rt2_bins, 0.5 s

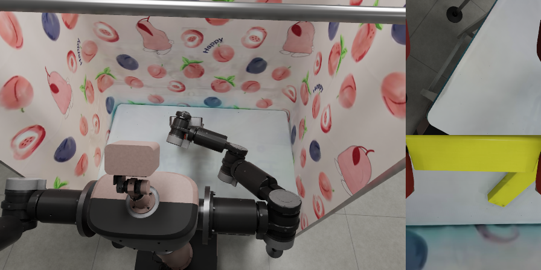R 550 -53 73, 45 4 -89, -1 100 4, 84. L 262 479 362, 58 -5 -82, 46 -80 38, 106. Camera -209 -175 1231, 53 3 -85, 6 -100 0

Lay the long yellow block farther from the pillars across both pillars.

0 132 129 129 128 125 122 58 128 128 128 128 128 128 0
